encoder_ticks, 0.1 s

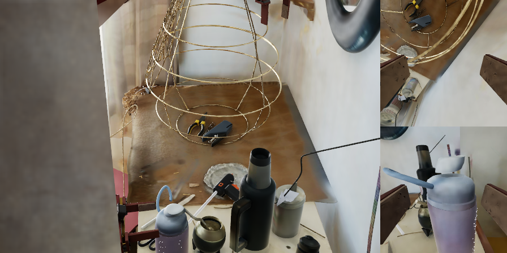R joints -60 61 99 -93 133 48 -100, 479 -354 190, 76 65 6, 65 -76 -10, 73. L joints -121 98 111 -105 -17 -64 46, 420 347 405, 3 -5 -100, 34 94 -3, 74. Camera 1057 -1087 1084, -45 69 -57, 84 54 0
1362,2742,3175,991,3563,2595,915,73,669,3158,3308,854,1855,1322,2572,74

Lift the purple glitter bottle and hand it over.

1395,2761,3175,1035,3564,2634,843,74,676,3129,3273,869,1880,1335,2575,74
